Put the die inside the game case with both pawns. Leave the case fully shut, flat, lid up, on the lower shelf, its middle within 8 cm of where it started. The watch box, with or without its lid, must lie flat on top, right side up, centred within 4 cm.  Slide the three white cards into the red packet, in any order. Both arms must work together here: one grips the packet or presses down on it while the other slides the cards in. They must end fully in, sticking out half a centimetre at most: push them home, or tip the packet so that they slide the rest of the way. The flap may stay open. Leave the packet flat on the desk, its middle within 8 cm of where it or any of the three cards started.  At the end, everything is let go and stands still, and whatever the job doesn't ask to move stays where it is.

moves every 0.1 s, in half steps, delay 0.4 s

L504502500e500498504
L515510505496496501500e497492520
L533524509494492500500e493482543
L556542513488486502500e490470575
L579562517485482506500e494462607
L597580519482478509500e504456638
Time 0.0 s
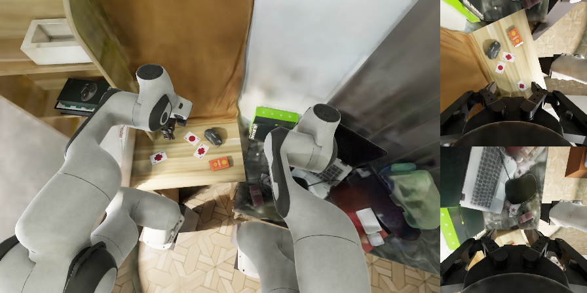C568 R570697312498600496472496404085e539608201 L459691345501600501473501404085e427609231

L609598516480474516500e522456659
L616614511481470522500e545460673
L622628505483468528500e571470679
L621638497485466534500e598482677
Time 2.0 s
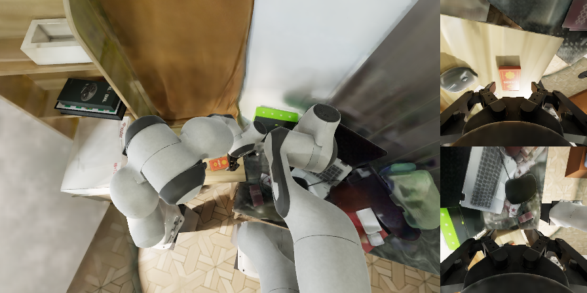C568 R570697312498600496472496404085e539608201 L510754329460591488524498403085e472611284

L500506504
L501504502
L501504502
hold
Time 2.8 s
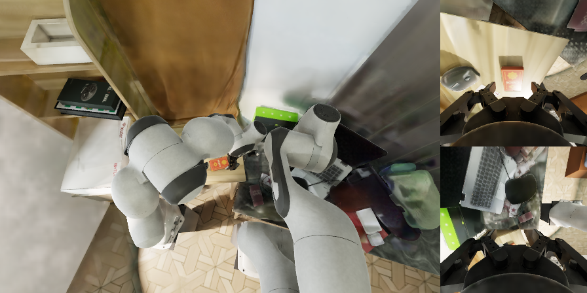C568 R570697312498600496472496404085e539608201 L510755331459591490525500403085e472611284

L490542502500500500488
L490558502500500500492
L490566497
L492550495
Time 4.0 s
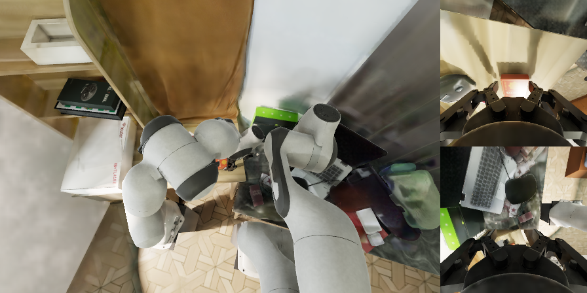C568 R570697312498600496472496404085e539608201 L509765332458590491524502403073e479616287

L498496501
L498496501
L498496501
hold
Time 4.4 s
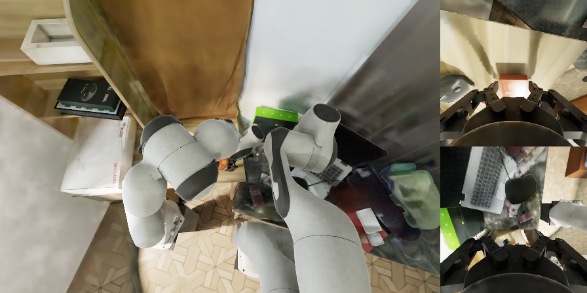C568 R570697312498600496472496404085e539608201 L509765331459591490525501403073e479616287

hold
L499500496
L497500497
L497500497
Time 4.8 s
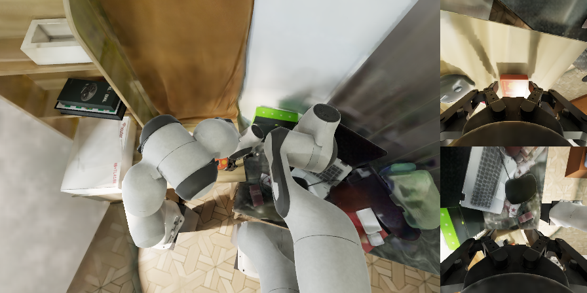C568 R570697312498600496472496404085e539608201 L509765331459591490525501403073e479616287

L497500497
L497500497
L497500497
L497500497
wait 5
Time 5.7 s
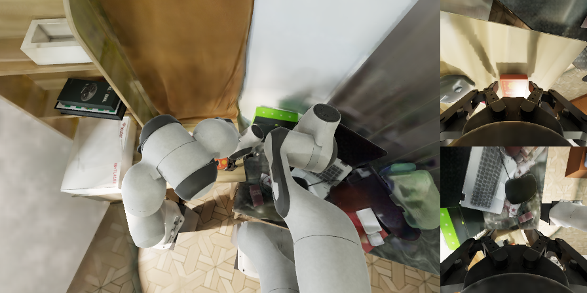C568 R570697312498600496472496404085e539608201 L509765331459591490525500403073e478616287

L500498500500500500460
L500498500500500500460
L500498500500500500463
L500500500500500500472
L499500498500500500472
L499500498500500500472
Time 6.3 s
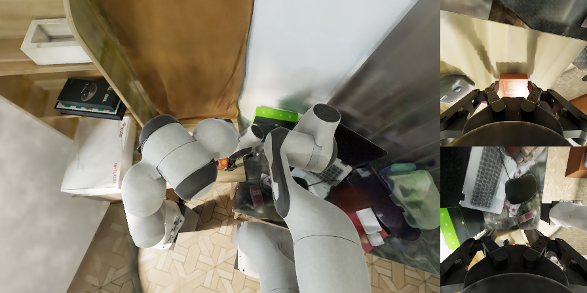C568 R570697312498600496472496404085e539608201 L509765331459591490525500403060e478615287

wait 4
L497480499500494500490
L495458498500486500490
L482438498500442500490
L469422503501398502490
L436412512503366501490
L409406520503352501490
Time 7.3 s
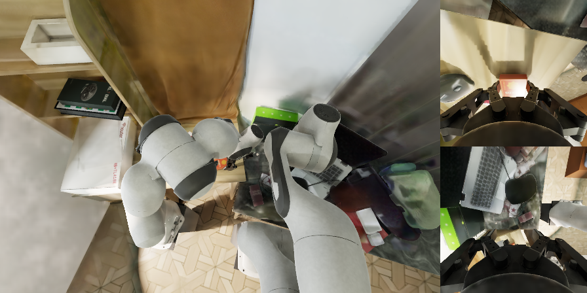C568 R570697312498600496472496404085e539608201 L509764331459591489525500403060e477615287

L386402520503346501490
L375400514501342502490
L374398506501342502490
L377396502500342500490
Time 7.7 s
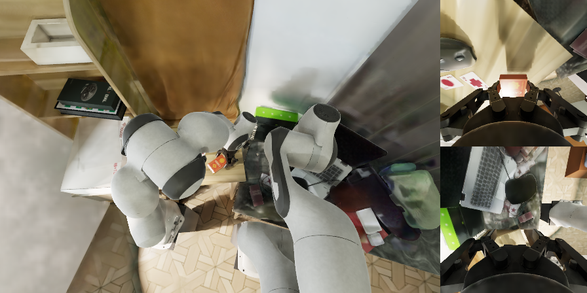C568 R570697312498600496472496404085e539608201 L503752331471591469573499431060e466609286

R456518525500504500488 L380394501502342499490
R412536549500508500488 L383392502502340499490
R371552571502512499491 L383392502502340499490
R349566581500514500500 L378394506504342500490
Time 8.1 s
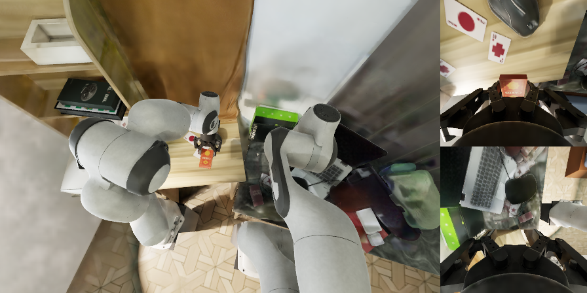C568 R570697312498600496472496404085e539608202 L483739336500590457600501503060e444604280

R344572585498516501500 L375402505504342500490
R349572586498518501500 L374410506505340502490
R350568590499518503500 L370430503505362502490
R349566592499520503500 L368448501504384505490
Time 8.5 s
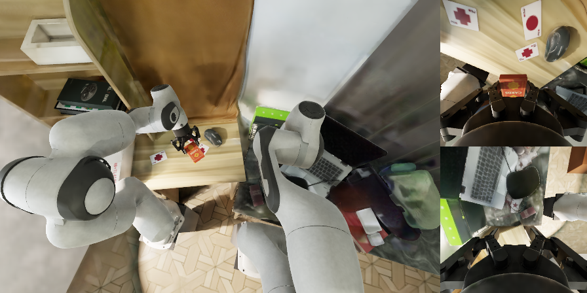C568 R559701318499600498469498405073e540607205 L468726338528590467575502567060e422603263

R348566595497520503500 L364472496504426505490
R346568595497520503500 L360490493503456507490
R344570596497518503500 L356512487500478506490
R347572597497518503500 L351528480498488505490
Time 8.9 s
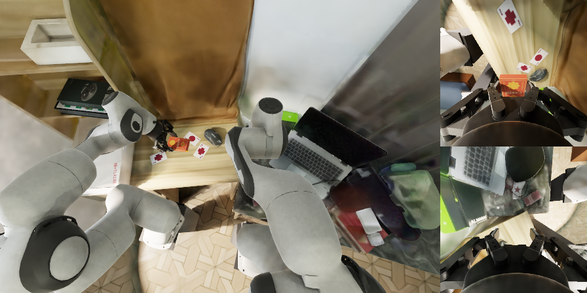C568 R535711331501600499462500407073e540603221 L447712339545589497504501600060e416611231

R347572599498518501500 L343542476497494503490
R347574599498518501500 L334550474495498504490
R345574600498518501500 L327558472493498505490
R344576601498518501500 L322564472492500507490
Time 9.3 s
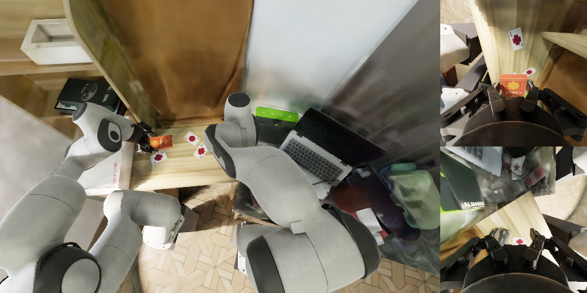C568 R512719342500600500455500411073e540602241 L429712337544590508486498599060e420616221

R344576602498518501500 L325562473490500508490
R344578602498518501500 L327558474491500510490
R352580600498518501500 L341546482492500512490
R363584595497518499500 L354534487492500512490
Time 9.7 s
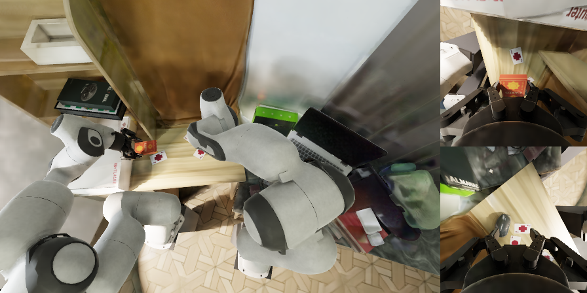C568 R491728354500600500449500414073e539607262 L409719333546588510485497599060e420613225

R393594579497514497500 L367522495492502512490
R419602568498512494500 L378514500491500510490
R452612548498508494500 L384508499493500509490
R476618533498506494500 L387506496492500507490
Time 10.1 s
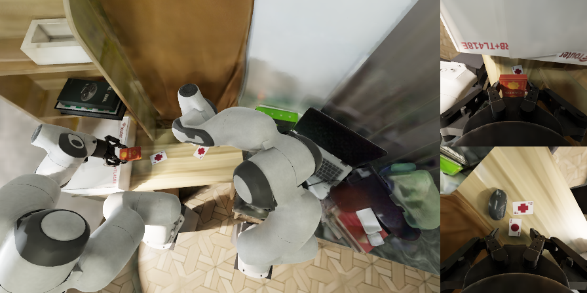C568 R469737366498600501443500418073e534618281 L390725328546588510485497599060e418609235

R491588523500504496500 L411504496491500505490
R495554521 L434502495490500506490
R496524519 L454500496490502506490
R496506517 L467498498491502505490
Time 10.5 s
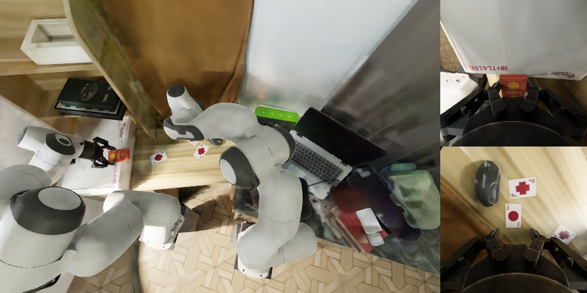C568 R459751372499600499440498420073e528629293 L377727328544589510485496599060e416607244

R496502512 L471498496493500505490
R497504510 L471498496493498505490
R498506505 L473498497495498504490
R500508504 L482498498
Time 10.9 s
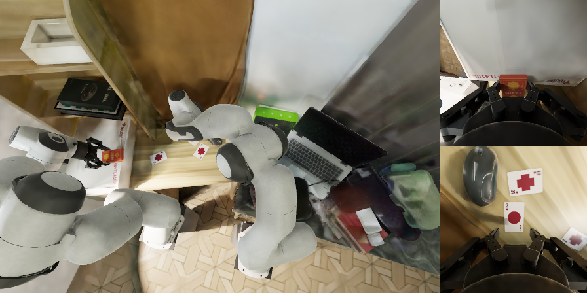C568 R459757373499600498439498421073e526634297 L373727328544590508485498599060e415605249

R499506503 L491500499
R501506502
hold
hold
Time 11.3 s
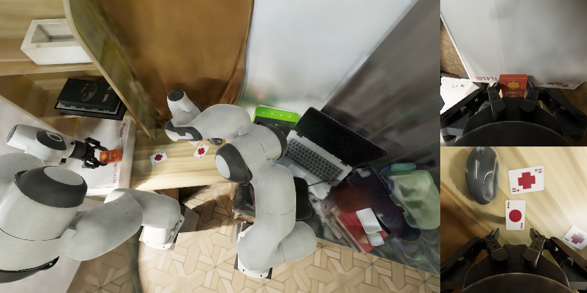C568 R458757374500600500439500421073e525635296 L370727328542590507485499599060e415605251

hold
hold
hold
hold
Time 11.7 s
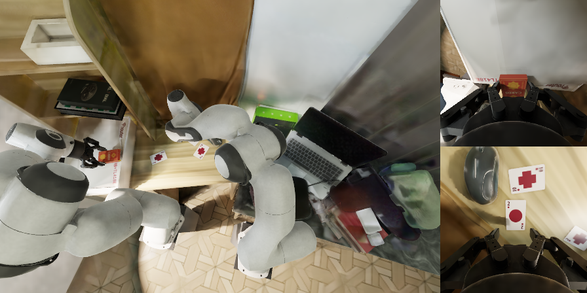C568 R458758374500600500439500421073e525635297 L369727327541591506485501599060e415605253

hold
hold
hold
hold
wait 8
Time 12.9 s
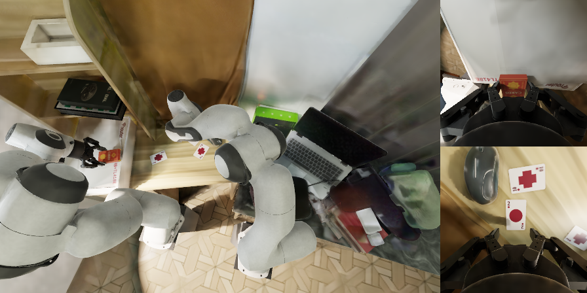C568 R458758375500600500438500421073e525635297 L369727328542591506485500599060e415605253

hold
R495518498
R490538497
R490546497
R493550498
R496540501
R498528505
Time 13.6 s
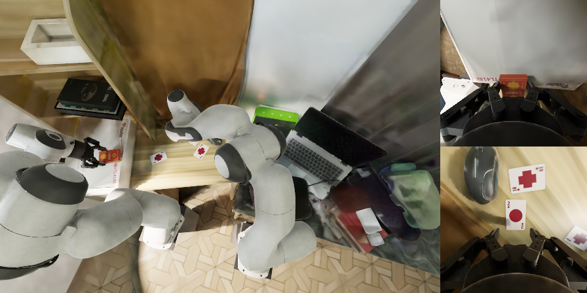C568 R458759374500600500439500421073e525636297 L369727328542590507485500599060e415605252

R499518509
R500512511
R500510511
R500508511
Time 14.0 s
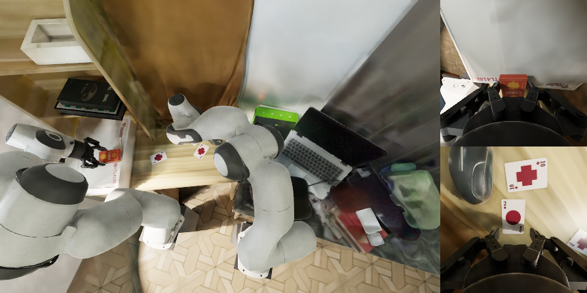C568 R457765373499600499439499421073e524638299 L369727327542590507485500599060e415605252

R500508511
R499508509
R499508509
R498508507
R498506505
R500504504
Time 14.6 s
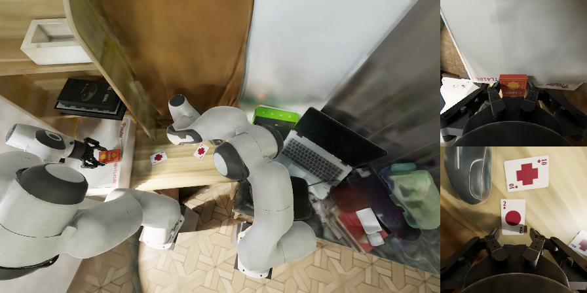C568 R458765373499600499439499421073e524639299 L369727327542590507485500599060e415605252

R499500503
hold
hold
hold
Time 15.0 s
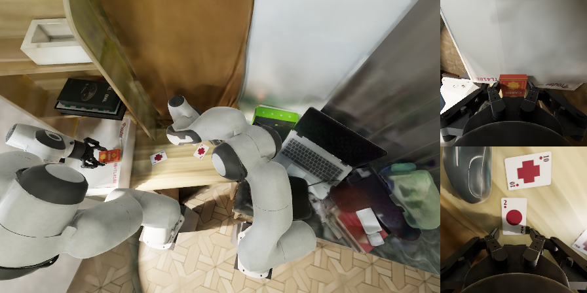C568 R457766374500600500439500421073e523640299 L369727327542590507485500599060e415605252

hold
hold
R501500497498498501460
R501500497498498501460
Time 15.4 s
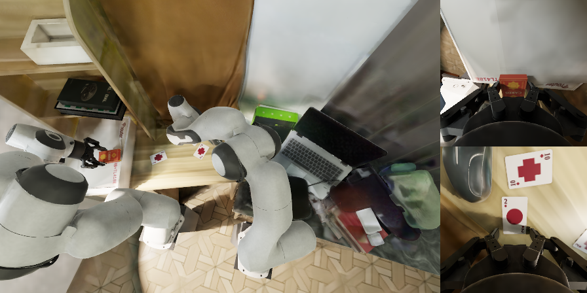C568 R457766374500600500439500421073e523640299 L369727327542591507485500599060e415605252

R501500497498498501462
R503496497498500501472
R507500497497500499480
R507500497497500499480
R507500497497500499480
